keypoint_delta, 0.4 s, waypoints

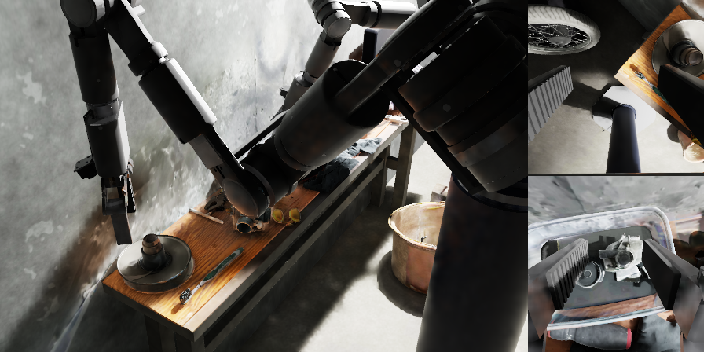R 44 701 1256, -31 91 29, 70 1 72, 49. L -211 556 709, 5 100 -6, -12 6 99, 74. Camera 774, 0 55 84, 100 0 0

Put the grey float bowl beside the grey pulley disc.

R501523505497500496503499503 L500500500499500500500500500
